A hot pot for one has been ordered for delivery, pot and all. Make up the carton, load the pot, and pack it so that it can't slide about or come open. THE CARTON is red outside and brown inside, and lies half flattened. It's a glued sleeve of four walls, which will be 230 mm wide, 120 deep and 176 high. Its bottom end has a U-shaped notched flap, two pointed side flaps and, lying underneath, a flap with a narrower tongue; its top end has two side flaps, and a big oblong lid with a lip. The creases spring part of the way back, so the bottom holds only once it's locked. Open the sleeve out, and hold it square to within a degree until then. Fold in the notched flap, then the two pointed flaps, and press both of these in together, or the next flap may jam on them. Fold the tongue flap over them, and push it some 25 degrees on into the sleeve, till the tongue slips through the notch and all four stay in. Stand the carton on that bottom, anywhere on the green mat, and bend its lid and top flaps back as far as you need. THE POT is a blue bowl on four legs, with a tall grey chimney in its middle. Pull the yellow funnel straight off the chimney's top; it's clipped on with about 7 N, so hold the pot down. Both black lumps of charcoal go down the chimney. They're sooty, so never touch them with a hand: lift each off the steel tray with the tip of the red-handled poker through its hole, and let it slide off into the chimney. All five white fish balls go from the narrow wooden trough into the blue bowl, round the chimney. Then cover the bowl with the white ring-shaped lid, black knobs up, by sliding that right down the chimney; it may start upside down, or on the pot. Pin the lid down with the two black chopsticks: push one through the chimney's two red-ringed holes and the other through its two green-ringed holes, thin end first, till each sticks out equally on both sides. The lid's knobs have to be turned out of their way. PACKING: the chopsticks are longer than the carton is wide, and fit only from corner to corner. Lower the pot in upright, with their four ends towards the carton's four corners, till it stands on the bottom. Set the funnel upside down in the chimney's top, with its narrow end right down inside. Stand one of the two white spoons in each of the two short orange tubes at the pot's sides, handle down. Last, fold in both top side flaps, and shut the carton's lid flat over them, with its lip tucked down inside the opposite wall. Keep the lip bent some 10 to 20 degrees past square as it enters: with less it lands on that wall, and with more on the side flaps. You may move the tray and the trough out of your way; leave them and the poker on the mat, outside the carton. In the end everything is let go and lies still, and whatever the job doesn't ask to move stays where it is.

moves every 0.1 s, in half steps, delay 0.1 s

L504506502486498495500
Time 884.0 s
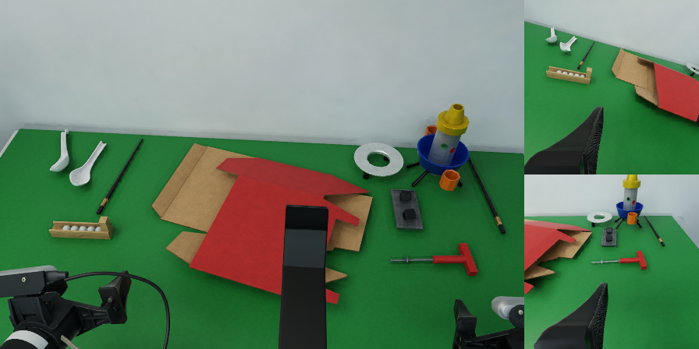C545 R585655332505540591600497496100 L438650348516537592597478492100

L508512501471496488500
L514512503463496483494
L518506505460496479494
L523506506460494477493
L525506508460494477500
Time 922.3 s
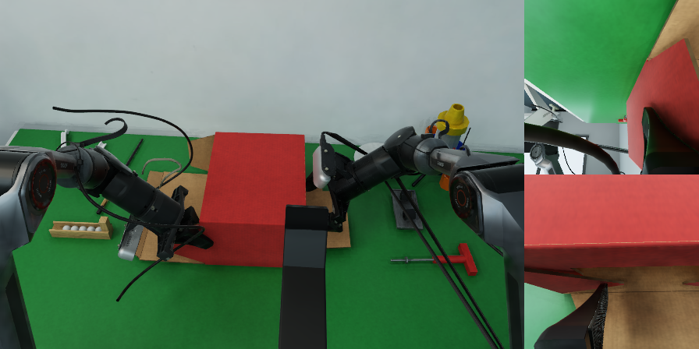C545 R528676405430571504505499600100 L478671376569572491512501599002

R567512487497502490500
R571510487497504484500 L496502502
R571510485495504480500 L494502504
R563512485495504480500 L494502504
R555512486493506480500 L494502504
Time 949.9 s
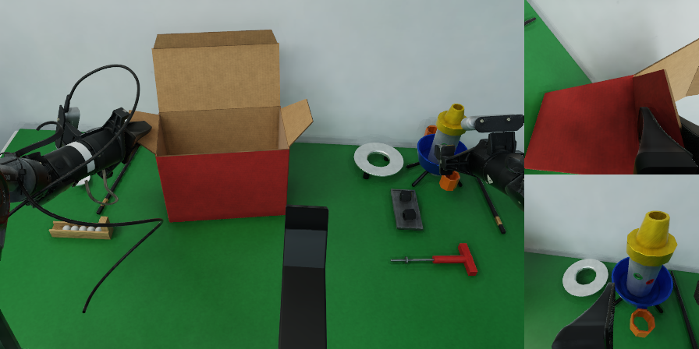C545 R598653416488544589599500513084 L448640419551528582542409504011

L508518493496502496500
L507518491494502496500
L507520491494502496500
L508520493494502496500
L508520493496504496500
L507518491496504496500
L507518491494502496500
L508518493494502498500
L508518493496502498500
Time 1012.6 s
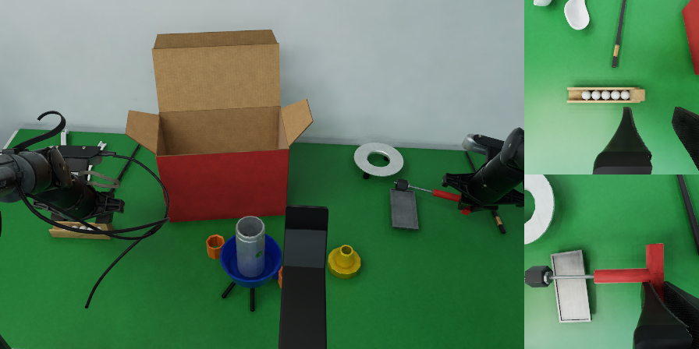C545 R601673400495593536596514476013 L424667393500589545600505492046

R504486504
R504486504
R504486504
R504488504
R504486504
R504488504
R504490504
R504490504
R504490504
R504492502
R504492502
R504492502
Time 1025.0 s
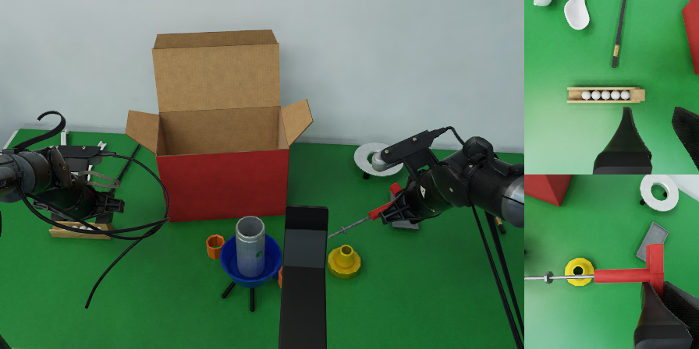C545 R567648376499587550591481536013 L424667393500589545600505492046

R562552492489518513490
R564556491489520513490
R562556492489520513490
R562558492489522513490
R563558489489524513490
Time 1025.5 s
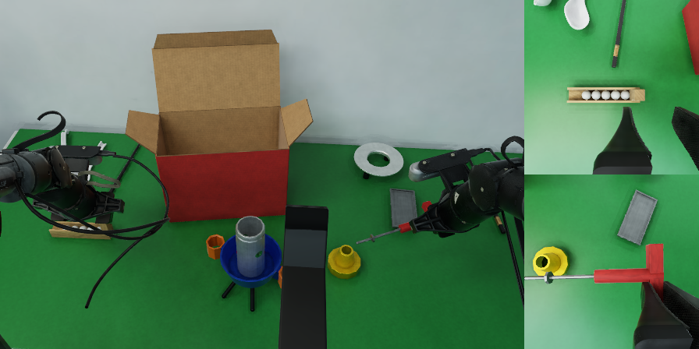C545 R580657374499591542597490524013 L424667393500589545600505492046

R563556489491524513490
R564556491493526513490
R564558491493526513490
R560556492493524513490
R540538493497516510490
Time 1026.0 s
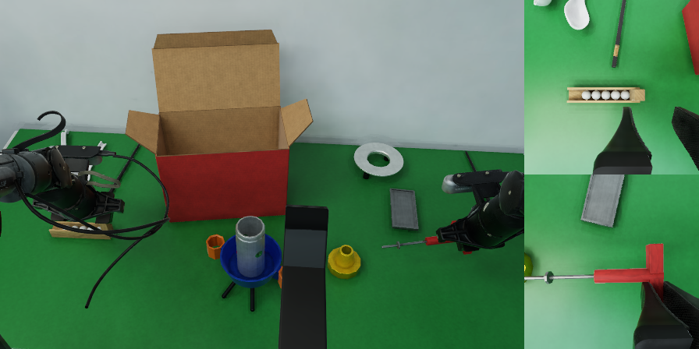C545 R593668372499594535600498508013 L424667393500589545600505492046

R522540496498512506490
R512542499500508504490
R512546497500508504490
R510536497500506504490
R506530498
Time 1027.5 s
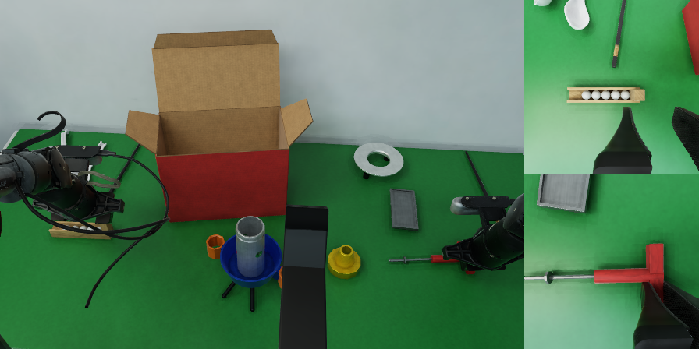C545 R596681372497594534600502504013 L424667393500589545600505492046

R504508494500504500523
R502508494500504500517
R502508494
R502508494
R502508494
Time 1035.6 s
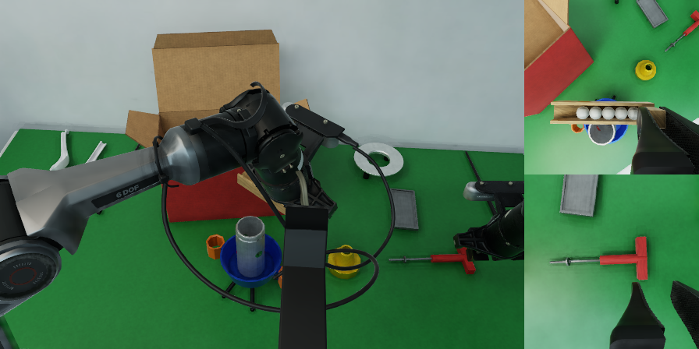C545 R597668368498594534600502502034 L516632367522589539575511434014

L556516470
L552526466502500502490
L540524473
L530534474
L522540474
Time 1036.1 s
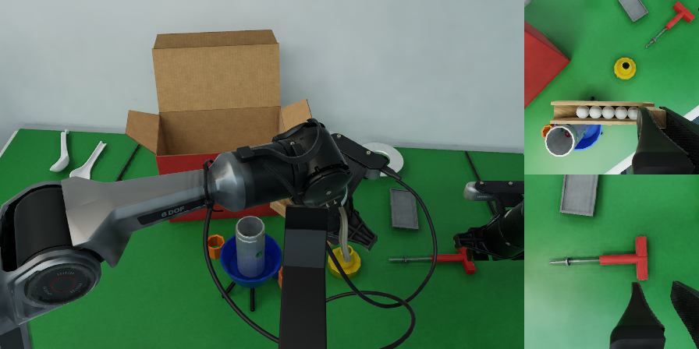C545 R597668368498594534600502502034 L526638359521590538573511433014

L514542477
L505546482
L499542488502496500490
L496536494
L496530496
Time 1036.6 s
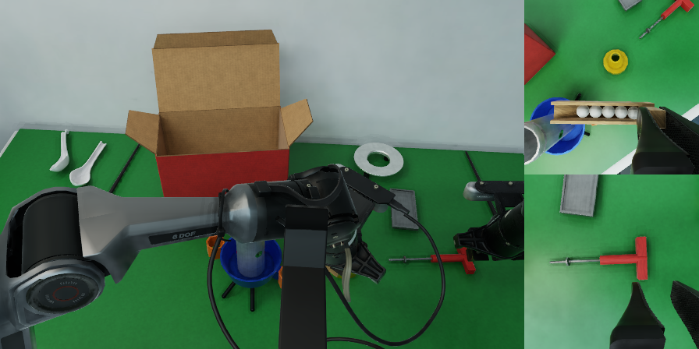C545 R597668368498594534600502502034 L528648354521590538574510434014

L496520500
L496516502
L496514506
L496514506
L499516508
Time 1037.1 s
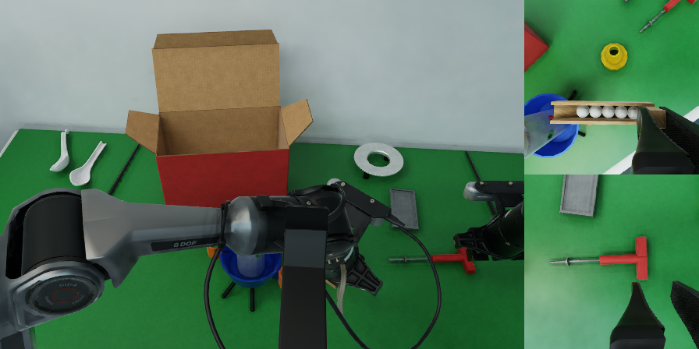C545 R597668368498594534600502502034 L528652353522590538574510434014

L499516508
L496514506
L496508506
L496502506
L496500506
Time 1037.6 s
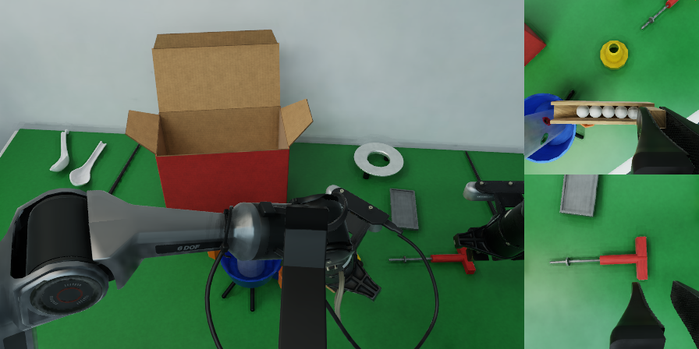C545 R597668368498594534600502502034 L528655353522590538574510434014

L496498506
L496498506
L496498506
L497498508
L497498508
L496498506
L497498508
L497498508
L496498506
L497498508
L497498508
L497498508
L497496508
L496498506
L496498506
L496498506
L496498504
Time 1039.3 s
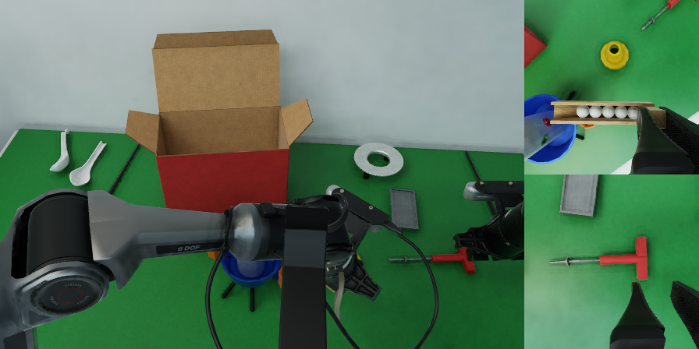C545 R597668368498594534600502502034 L528655353522590539574511434014

L496498504
L496498504
L496498504
L496498504
L496498504
L496500502
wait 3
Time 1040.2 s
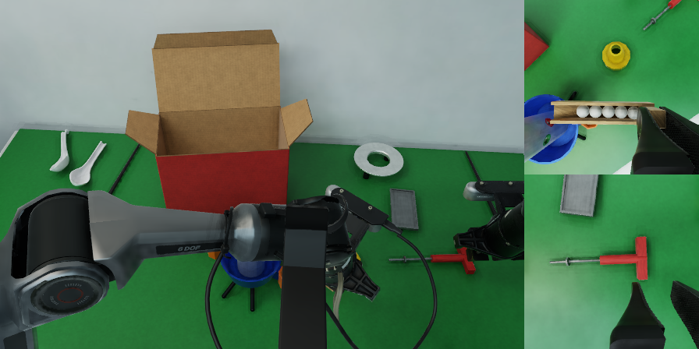C545 R597668368498594534600502502034 L527655354521589539574512434014

hold
L496500500495498492490
L494504500491498487490
L492502503487498481490
L494498502484498477490
L498488502486500479490
L500482502487500481490
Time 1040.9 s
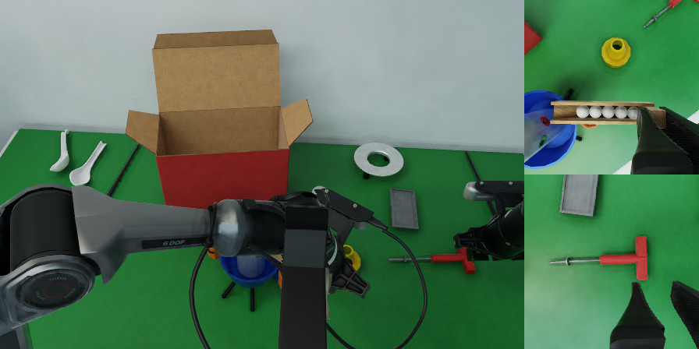C545 R597668368498594534600502502034 L525657354528590534576502435014

L500478502489502483490
L498476502489502483490
L498478504489502483490
L500476504489500483490
L500478504489500485490
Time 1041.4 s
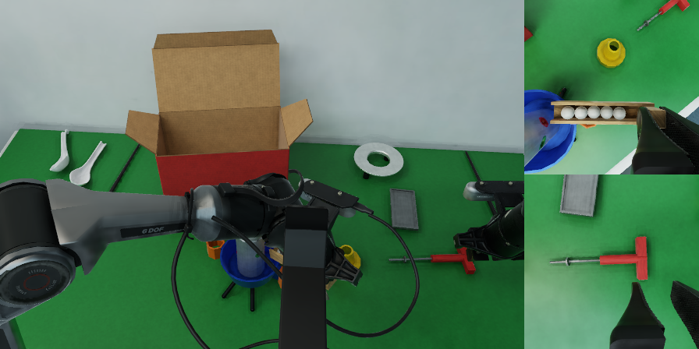C545 R597668368498594534600502502034 L524655355537589526575488435014

L498478504489500485490
L498480504491502485490
L498480504491502485490
L498480504491502485490
L498478506491500485490
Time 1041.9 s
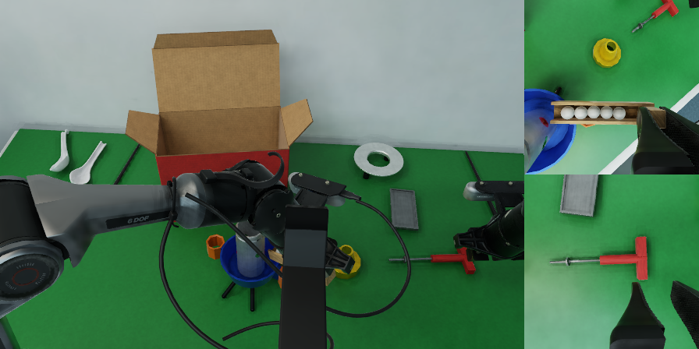C545 R597668368498594534600502502034 L523653355543588520574479436014

L498478506491500485490
L498478506493500484490
L498478506493500484490
L498478506493500486490
L498478506491500487490
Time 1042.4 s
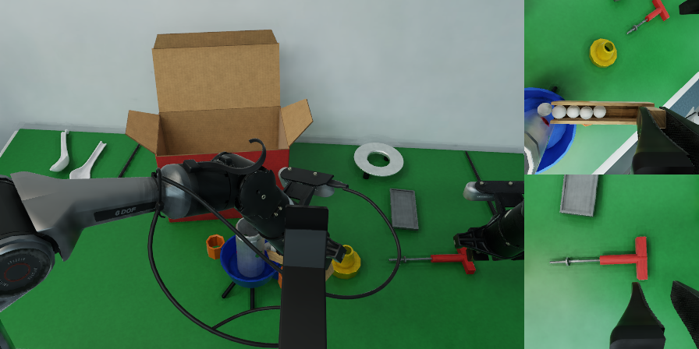C545 R597668368498594534600502502034 L522651357550585515572468439014

L498478504491502485490
L496478502491502487490
L496480500489502487490
L496480500489502487490
L496482500489502487490
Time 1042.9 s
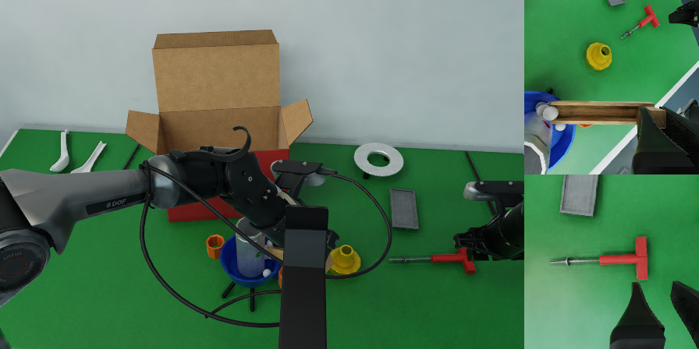C545 R597668368498594534600502502034 L521649358556582510570460440014

L498484498493502490490
L500486496495502492490
L500488496
L500490496
L500490496
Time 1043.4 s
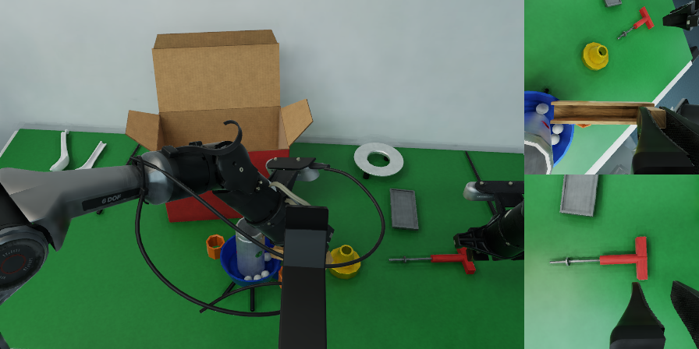C545 R597668368498594534600502502034 L521648358559580508568455442014

L500490496
L502490496
L502490496
L502492498
L500494498
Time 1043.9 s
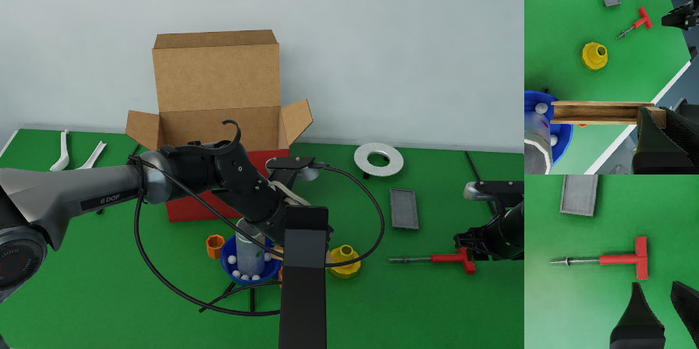C545 R597668368498594534600502502034 L521647358560580507568455442014

L500494498
L502494498
L502494498
L502494498
L502494498
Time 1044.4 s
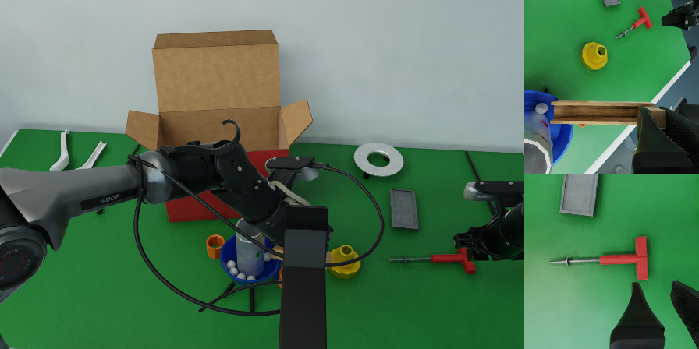C545 R597668368498594534600502502034 L521647358560580507567455442014

L502494498
L500494498
L500496500
hold
hold
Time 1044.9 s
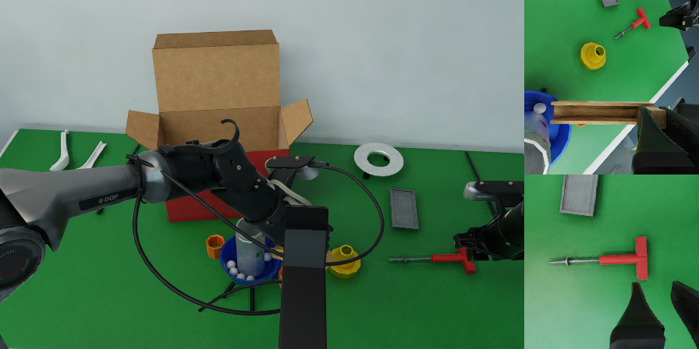C545 R597668368498594534600502502034 L521647358560579507567454442014

hold
R492500529500498500500 L506502496509498511490
R482498557500496502500 L511504491520498521490
R482500557 L512504493520498521490
R476504560496494502505 L514502499526498522490
R475508566496494502505 L518502501528498524490
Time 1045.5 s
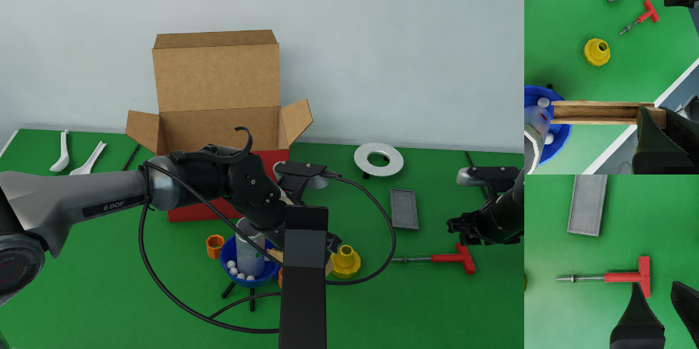C545 R595666377497593536600502504037 L522647355551585513571467438014

R478508556496496502500 L518504501524498522490
R478508560 L514508499524498524490
R475508566498498500500 L514510497522496526490
R478508556 L514508497520498521490
R476508560 L512506499519498519490
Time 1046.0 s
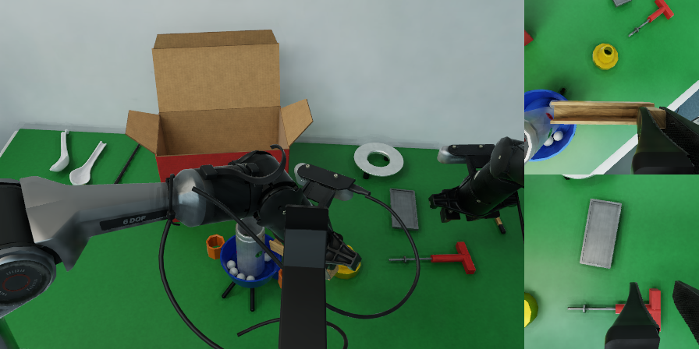C545 R590666391496593536600502506039 L524648354537589527575489435014

R477508568500498500500 L512504499519498519490
R480508558 L512502501517498515490
R478508560500500500505 L516486497519502509490
R475508566502500502505 L522472494522506504490
R478510558 L522470494520506503490
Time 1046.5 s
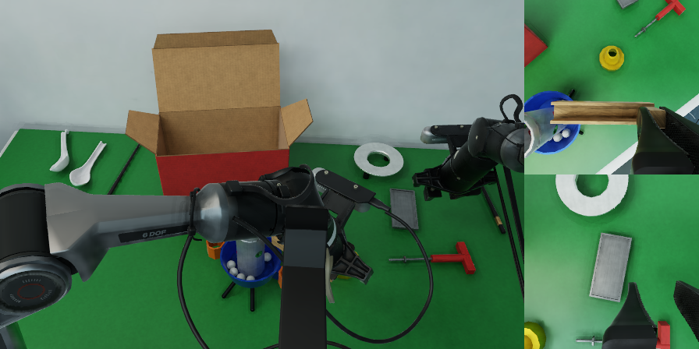C545 R587666403495592538600502507042 L526647353530589535575502433014

R476510562502500500500 L512460499516506493490
R475508568502502500500 L498450506513508483490
R478508556 L496452506509506483490
R476508560504502500500 L483452517511506481490
R477510566504504500500 L472456524509504481490
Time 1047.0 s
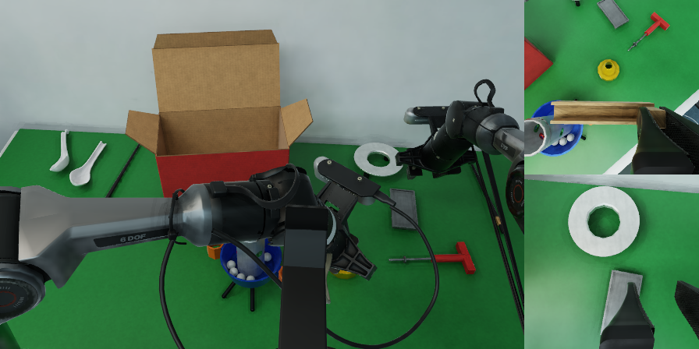C545 R582666416495591541600502506043 L526639352536584541572503430014

R480510558504502500500 L473466520507502485490
R478510558504502502506 L462472529507498485490
R478508562506504502506 L450478536507494485490
R478508560506504502500 L448482536507494487490
R485510535 L445488540507490489490
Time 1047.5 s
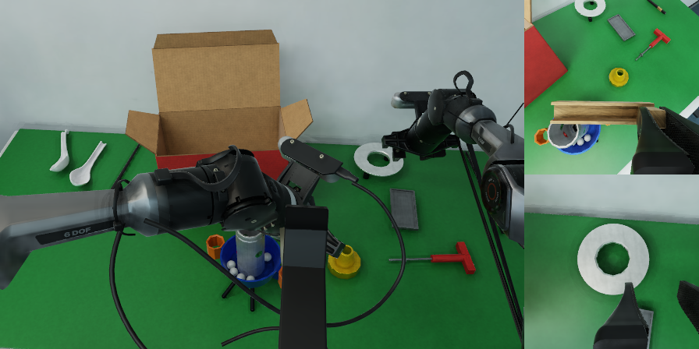C545 R578666431496588547600503504049 L515633359542578546574499432014

R491512513 L441494542507490491490
R498512502 L435498547507486491490
R498510500 L454496535506490494490
R498510500 L454500533504490496490
R498510500 L448506536504488496490
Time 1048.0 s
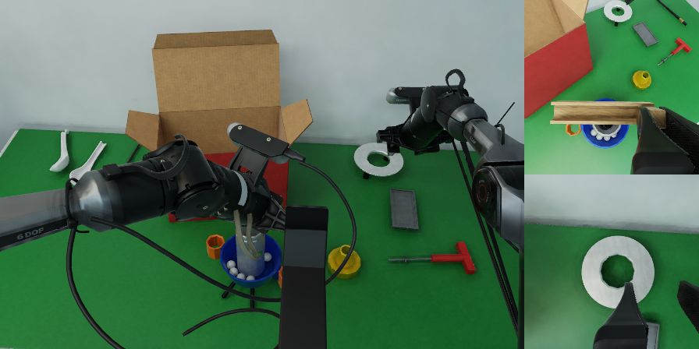C545 R577666432496588547600503503049 L503633366541576551579499439014

R498510500 L437512543504484496490
R498510500 L452508534504488498490
R498508500 L452510534504486498490
R498508500 L446512534504484498490
R498506500 L435518541504482498490
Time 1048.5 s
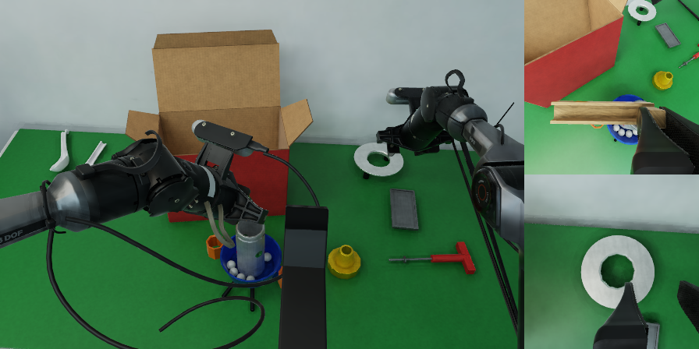C545 R577666432496588547600503503049 L491635372535576555585499447014

R498506500 L452514532502486500490
R498508500 L452516530502486500490
R498506500 L446520530500484500490
R498506500 L434526535500480500490
R498508500 L452518526502486500490
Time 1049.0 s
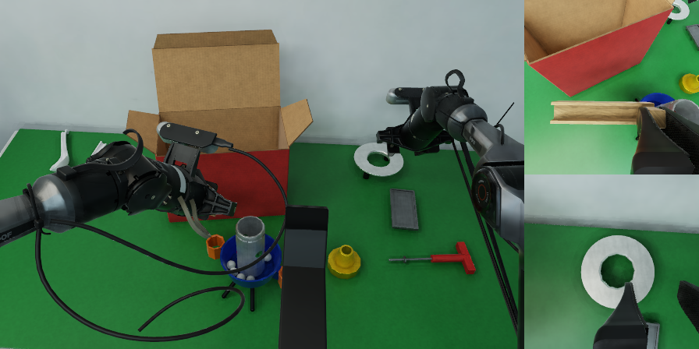C545 R577666432496588547600503503049 L476641379525577558592500460014

R498508500 L452520524500486500490
R498506500 L444524524500484502490
R498506500 L432532529498480502490
R498508500 L449524522498484502490
R498506500 L451528520498486502490
